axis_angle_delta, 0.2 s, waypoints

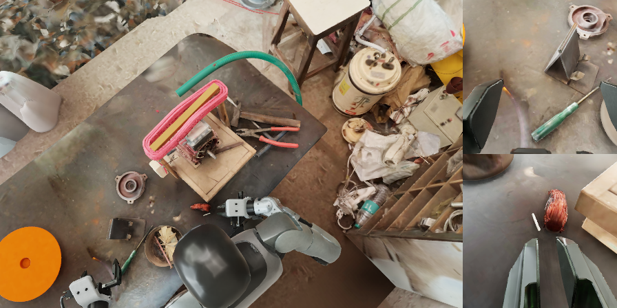R 143 -66 32, 53 69 -49, 79 -61 0, 14. L 223 288 141, 76 -28 -59, -32 -95 3, 82. Camera 66 -58 1008, 20 -15 -97, -64 -77 -1

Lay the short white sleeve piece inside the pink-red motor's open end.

right position: -0.2 0.8 0.1; rotation: 0.47 -0.40 0.79 0.8; gripper: 1.3
